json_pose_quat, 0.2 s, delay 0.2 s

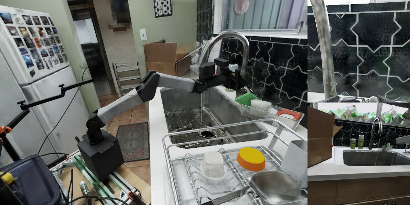R 638 -423 385, 79 -61 8, -61 -79 0, 74. Camera -195 -624 687, 62 65 -43, 67 -73 -13
{"arm": {"position": [0.638, -0.423, 0.385], "rotation": [0.237, 0.642, -0.222, 0.695], "gripper": 0.074}}

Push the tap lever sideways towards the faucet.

{"arm": {"position": [0.647, -0.410, 0.383], "rotation": [0.238, 0.645, -0.221, 0.691]}}
